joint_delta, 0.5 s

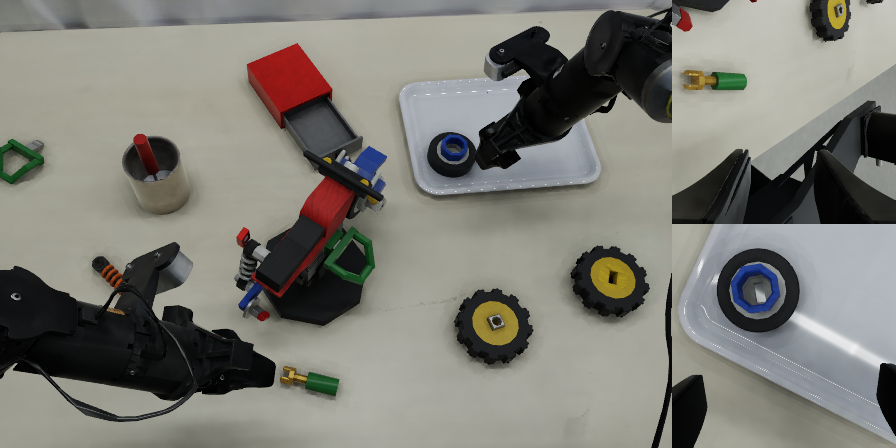R joints 4 117 -89 14 55 -38, 450 -241 98, 21 19 -96, 56 -83 -4, 91. L joints -21 72 -30 -61 50 26, 151 75 158, 0 -72 -70, -17 -69 71, 37. Camera -6 20 737, 47 -5 -88, -4 -100 4

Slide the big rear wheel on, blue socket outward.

R452402608454510716506 L500500500500500500501
